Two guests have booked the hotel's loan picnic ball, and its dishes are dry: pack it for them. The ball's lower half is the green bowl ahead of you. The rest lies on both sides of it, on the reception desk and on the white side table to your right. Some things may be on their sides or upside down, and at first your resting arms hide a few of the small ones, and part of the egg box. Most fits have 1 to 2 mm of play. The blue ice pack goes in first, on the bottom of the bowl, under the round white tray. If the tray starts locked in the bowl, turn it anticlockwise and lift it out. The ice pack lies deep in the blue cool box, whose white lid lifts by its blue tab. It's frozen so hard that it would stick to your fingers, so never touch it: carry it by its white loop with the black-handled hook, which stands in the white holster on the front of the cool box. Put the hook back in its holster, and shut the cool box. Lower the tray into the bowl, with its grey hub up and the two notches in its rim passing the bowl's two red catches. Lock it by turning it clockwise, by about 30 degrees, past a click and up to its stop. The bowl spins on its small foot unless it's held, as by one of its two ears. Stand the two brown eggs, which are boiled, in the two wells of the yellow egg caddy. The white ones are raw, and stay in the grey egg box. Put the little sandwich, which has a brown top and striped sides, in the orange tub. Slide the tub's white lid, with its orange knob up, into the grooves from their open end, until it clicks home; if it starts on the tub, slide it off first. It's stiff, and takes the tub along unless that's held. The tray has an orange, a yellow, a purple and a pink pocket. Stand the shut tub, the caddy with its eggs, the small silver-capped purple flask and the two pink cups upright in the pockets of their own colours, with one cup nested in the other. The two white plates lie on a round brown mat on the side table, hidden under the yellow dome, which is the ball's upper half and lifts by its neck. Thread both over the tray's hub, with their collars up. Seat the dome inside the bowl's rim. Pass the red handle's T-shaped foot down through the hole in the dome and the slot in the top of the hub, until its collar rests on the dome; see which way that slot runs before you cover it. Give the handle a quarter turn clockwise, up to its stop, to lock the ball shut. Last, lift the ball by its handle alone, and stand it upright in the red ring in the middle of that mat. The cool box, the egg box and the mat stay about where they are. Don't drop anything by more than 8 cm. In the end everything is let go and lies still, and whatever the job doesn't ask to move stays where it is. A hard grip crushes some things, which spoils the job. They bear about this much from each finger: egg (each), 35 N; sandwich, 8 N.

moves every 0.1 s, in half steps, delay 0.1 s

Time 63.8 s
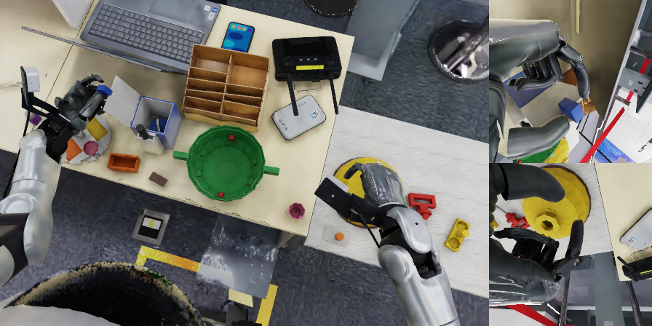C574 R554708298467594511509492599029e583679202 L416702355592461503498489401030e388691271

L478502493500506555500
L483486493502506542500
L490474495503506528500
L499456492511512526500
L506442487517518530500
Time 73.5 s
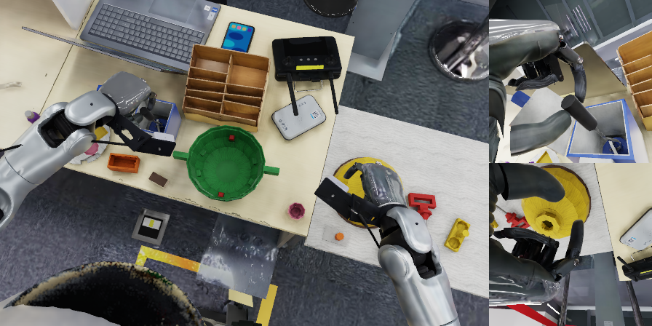C574 R554708298467594511509492599030e583679202 L441708343503599513429511430017e373680280

L498470501
L497468503
L497454503
L498440505
L498428505
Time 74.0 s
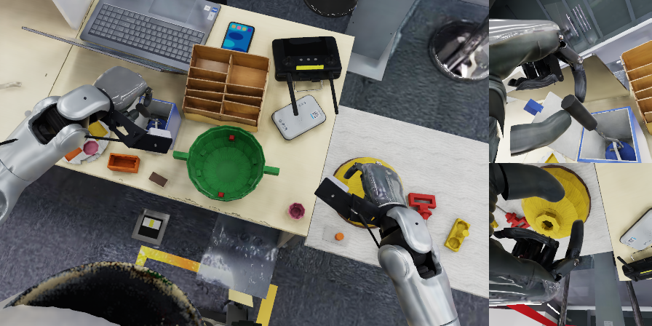C574 R554708298467594511509492599030e583679202 L441699343503599512429511430017e373678282

L498424505
L498422505
L499422504
L501430504
L503438503
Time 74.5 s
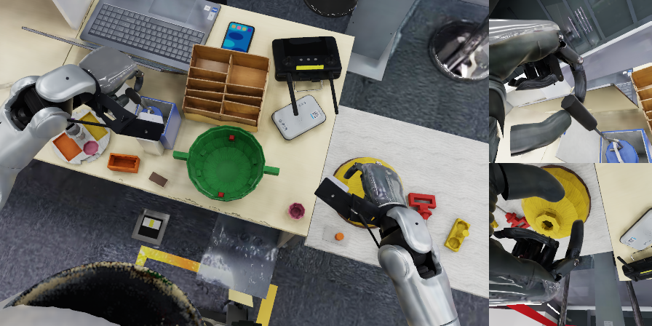C574 R554708298467594511509492599030e583679202 L441683343503599512430510430017e374675287

L503464501
L503484501
L500496500e495492504
L500496500
L495496504
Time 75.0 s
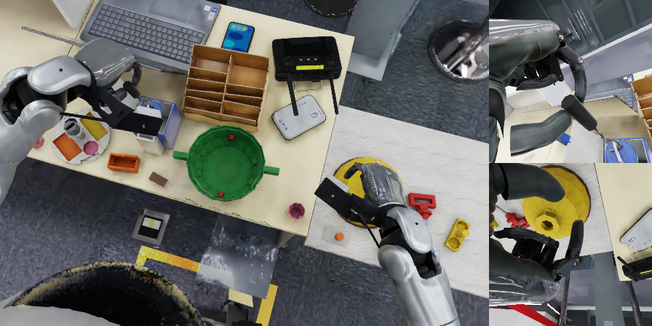C574 R554708298467594511509492599030e583679202 L442678343503599513429511430017e375673289

L497496503
hold
hold
hold
hold
